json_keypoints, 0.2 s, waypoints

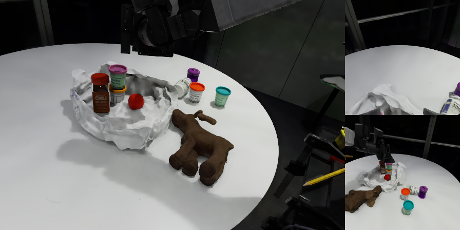R 587 77 169, 77 -57 -28, -60 -80 -3, 71. Camera 201 482 360, 45 -69 -56, -78 -61 14
{"arm": {"points": [494.5, 145.1, 202.8, 614.7, 113.1, 170.7, 559.7, 40.1, 167.8]}}

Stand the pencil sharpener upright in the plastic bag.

{"arm": {"points": [483.5, 108.8, 224.9, 600.5, 80.2, 180.2, 545.5, 7.1, 176.8]}}
